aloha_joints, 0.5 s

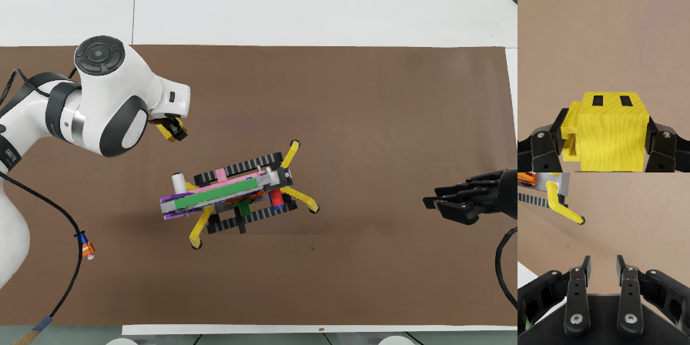R joints 11 -16 -11 -124 16 107 -31, 470 -330 261, -3 33 -94, 47 -83 -30, 35. L joints -6 33 -18 -89 13 122 28, 679 229 49, 2 1 -100, -78 -62 -2, 68. Camera 462 0 748, 11 0 -99, 0 -100 0
[-0.099, 0.582, -0.310, -1.547, 0.223, 2.135, 0.494, 0.78, 0.194, -0.272, -0.192, -2.156, 0.286, 1.872, -0.542, 0.40]

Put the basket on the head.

[-0.090, 0.566, -0.321, -1.520, 0.203, 2.075, 0.510, 0.32, 0.194, -0.272, -0.192, -2.156, 0.286, 1.872, -0.542, 0.40]
